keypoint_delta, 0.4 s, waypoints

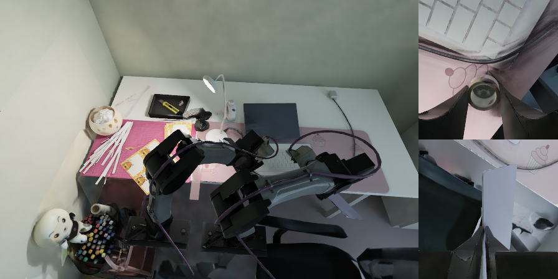R 368 693 276, 21 88 42, 79 -41 46, 3. L 150 836 406, 44 87 23, 46 0 -89, 34. Camera 856, 1 83 56, 100 -1 0

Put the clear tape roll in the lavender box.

R501499500503498503496502499 L497488500491496534521496474
